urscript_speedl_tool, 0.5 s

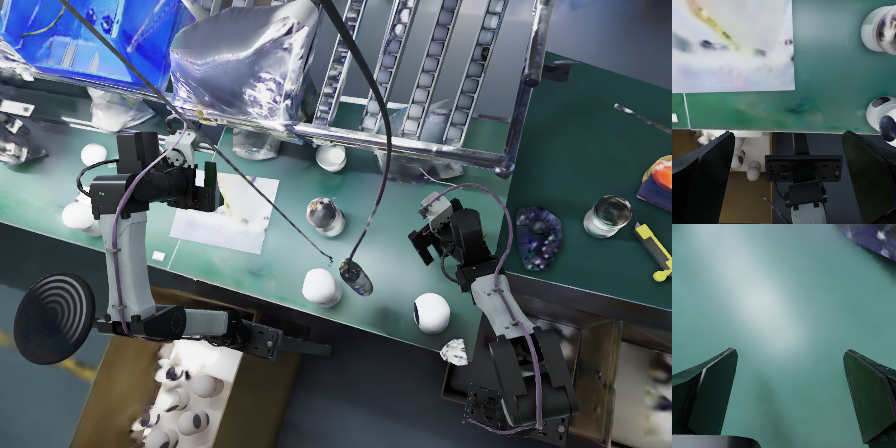R -14 1055 319, -53 54 65, 79 5 61, 87. L -496 821 363, 12 88 45, 97 1 -26, 87. Camera 1259, -22 92 31, 97 23 0

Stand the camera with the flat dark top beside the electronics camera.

speedl(in_tool([-0.055, 0.087, -0.060, -0.29, -0.02, 0.17]), a=5) # right
rq_move(0) # right
speedl(in_tool([0.000, 0.000, 0.000, 0.00, 0.00, 0.00]), a=5) # left
rq_move(0) # left
